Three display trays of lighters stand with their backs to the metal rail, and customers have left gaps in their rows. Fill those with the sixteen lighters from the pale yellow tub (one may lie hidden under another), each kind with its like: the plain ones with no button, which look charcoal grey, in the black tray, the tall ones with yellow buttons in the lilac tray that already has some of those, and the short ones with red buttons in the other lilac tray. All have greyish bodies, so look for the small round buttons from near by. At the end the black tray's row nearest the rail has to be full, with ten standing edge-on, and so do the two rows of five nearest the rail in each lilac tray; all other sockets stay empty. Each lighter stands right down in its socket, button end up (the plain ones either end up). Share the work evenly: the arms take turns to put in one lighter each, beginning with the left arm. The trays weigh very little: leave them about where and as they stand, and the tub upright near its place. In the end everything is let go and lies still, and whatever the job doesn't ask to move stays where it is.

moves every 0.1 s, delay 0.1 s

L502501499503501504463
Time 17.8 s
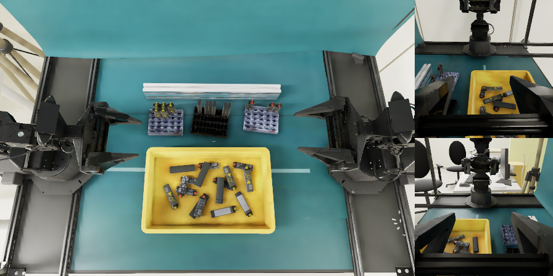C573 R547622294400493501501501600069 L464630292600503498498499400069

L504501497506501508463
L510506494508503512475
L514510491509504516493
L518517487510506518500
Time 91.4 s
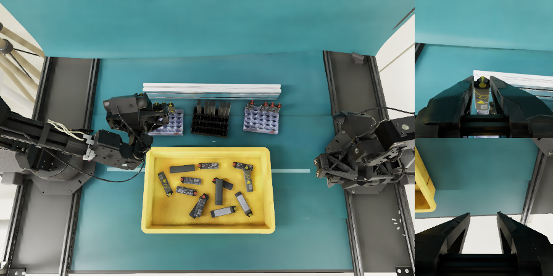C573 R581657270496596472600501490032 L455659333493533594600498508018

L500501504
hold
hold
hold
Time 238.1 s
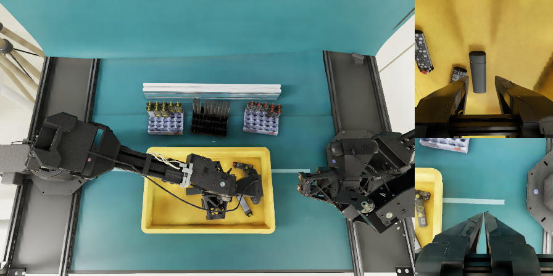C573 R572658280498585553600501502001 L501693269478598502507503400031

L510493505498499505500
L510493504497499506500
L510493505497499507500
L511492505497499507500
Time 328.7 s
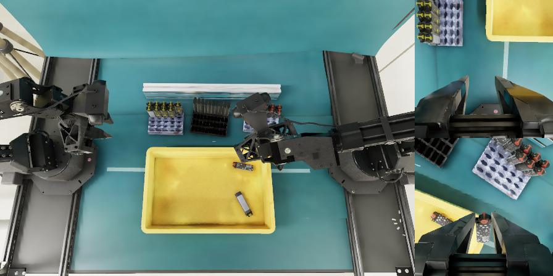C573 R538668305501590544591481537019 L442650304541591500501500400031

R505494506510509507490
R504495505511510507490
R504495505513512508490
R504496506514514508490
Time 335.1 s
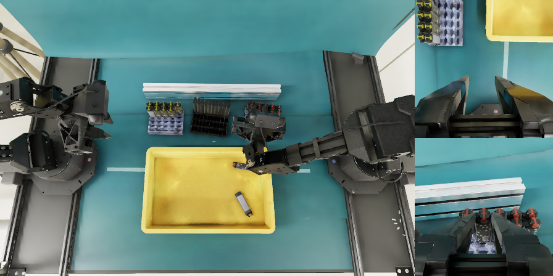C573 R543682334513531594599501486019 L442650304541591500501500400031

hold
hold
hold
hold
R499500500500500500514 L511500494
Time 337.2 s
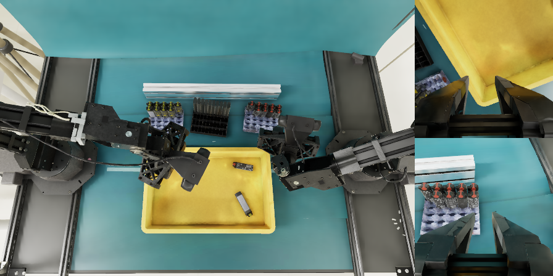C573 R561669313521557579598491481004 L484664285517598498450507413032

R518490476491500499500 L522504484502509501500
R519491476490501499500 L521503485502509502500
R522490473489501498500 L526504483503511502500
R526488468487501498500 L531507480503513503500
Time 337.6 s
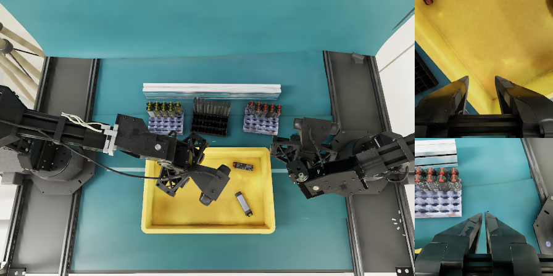C573 R567666306523565573597488480002 L492668281513599499442507419032

R518492476491500498500 L521503483502509502500
R519492476490500498500 L522502483502509502500
R522492473487501497500 L527503482503512502500
R525490469485500497500 L531505480503513503500
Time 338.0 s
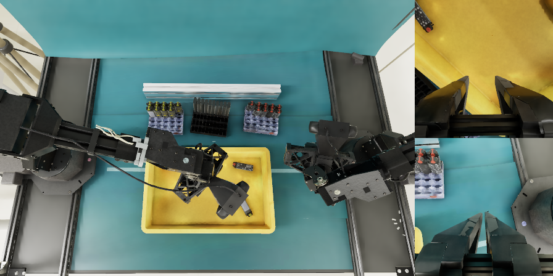C573 R576662296526574562596483480002 L502674276507600501431506428032

R525493468486500498500 L532506477503515504500
R524497469488500498500 L532505477503515504500
R521499474491500498500 L528502480503514503500
R513500484495500498500 L525500482503514503500
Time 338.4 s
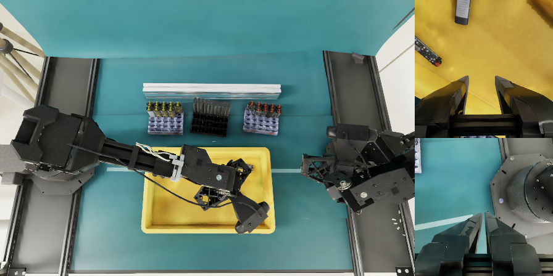C573 R583660287528581552596479482002 L513679271500600504421502439032

R506500492 L523499483503513503500
R502500496 L520497484503512502500
R501501497 L512493487502508500500
R501501497 L510492488501505499500
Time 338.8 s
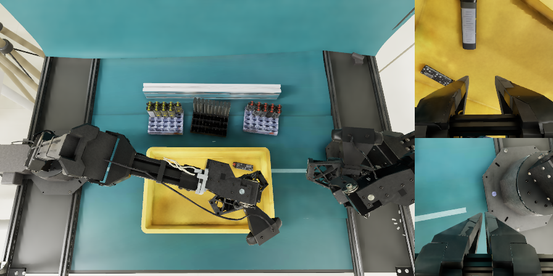C573 R585660285529582549596477482002 L521684267495600508413499451032

R501500497 L510491490500502498500
R500500498 L509492490500502498500
L508490491499502497500
L507489490499502497500
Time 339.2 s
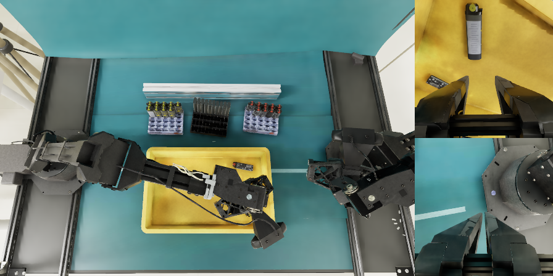C573 R586660285529582549596477482002 L524687266494599509412499453032

L507488490499502497500
L506489490500502497500
L506489490
L504486490499501497500
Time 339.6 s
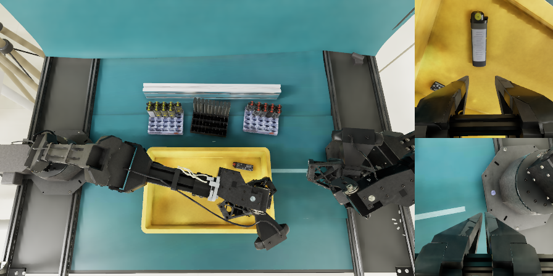C573 R586660285529582549596477482002 L527689265494599509412499453032

L502485492
L501483493
L501483493
L501483493
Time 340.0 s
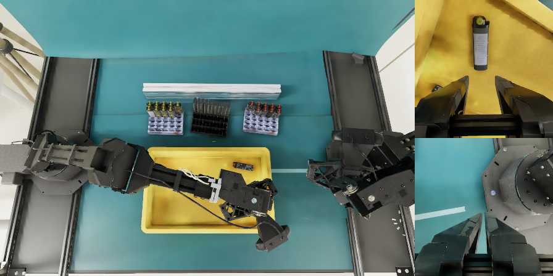C573 R586660285529582549596477482002 L527689264494599509412499453032

L500484494
L501486497
L501487498
L501490500
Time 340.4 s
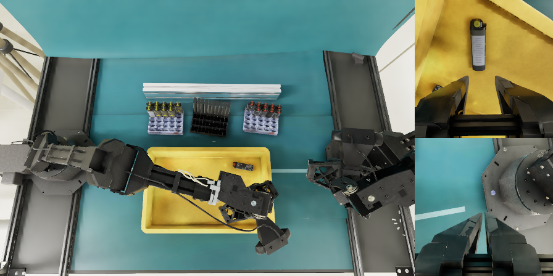C573 R586660285529582549596477482002 L527686263496600509411500454032

L500495500
hold
hold
hold
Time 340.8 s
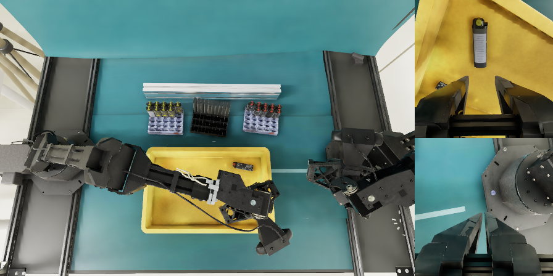C573 R586660285529582549596477482002 L527685263497600508411501454032

hold
hold
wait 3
L501508500
L501515499499500501500
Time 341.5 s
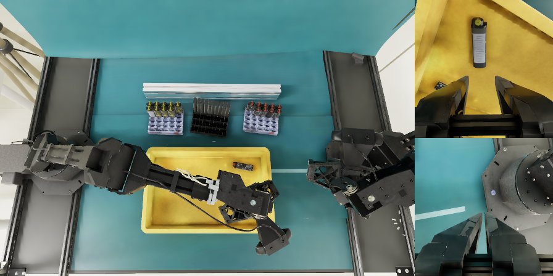C573 R586660285529582549596477482002 L527686263497600508411501454032

L501513499
L499512500
L500521501
L501528501
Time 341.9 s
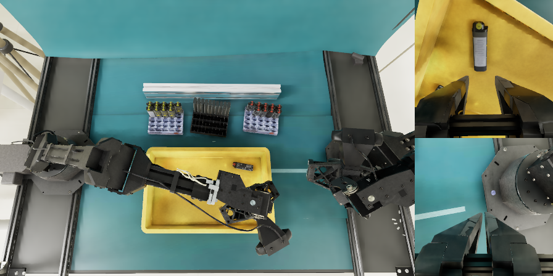C573 R586660285529582549596477482002 L528686262498600507411501454032

L501530501
L500531502501500503500
L499530502501500504500
L499527502501500503500
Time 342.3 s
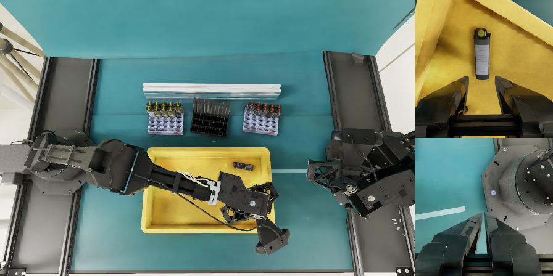C573 R586660285529582549596477482002 L529691262498600507411501454032

L499524502
L500522502
L499524502501500503500
L498524502501500503500
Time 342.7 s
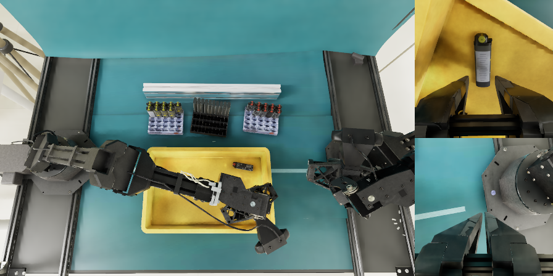C573 R586660285529582549596477482002 L529695262498600507411501455032

L499520502
L499517501
L497517502501500503500
L498515502
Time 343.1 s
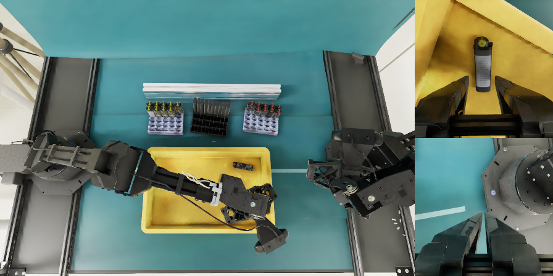C573 R586660285529582549596477482002 L529697262498600507411501455032

L498514502
L498514502
L499509502
L500504501
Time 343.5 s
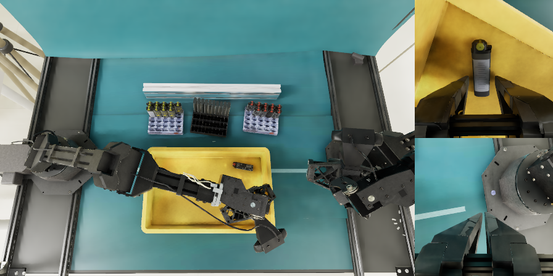C573 R586660285529582549596477482002 L529700262496600508411500455032

L500503501
L500503501
L500503500
L500503500
L499503500
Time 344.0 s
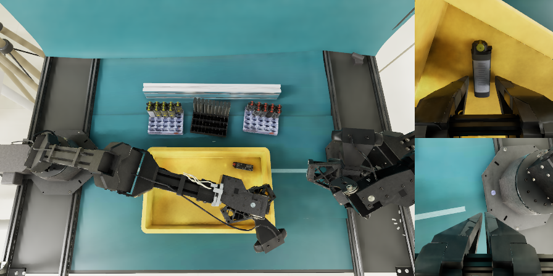C573 R586660285529582549596477482002 L529700262496600508411500455032

L499503500
L499502500
L499502500
L499502500
L499502500
L499502500500500501476
L499502501500500501476
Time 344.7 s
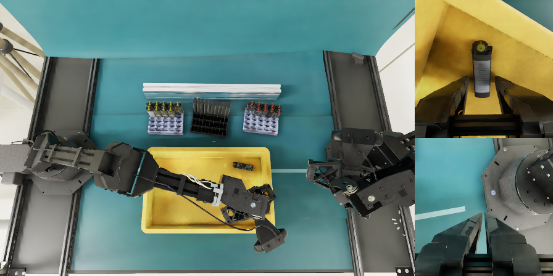C573 R586660285529582549596477482002 L529700262496600508411500455027

L500502501500500500486
L500502501500500500490
L499502501500500500490
L499502501500500500490
L499503501
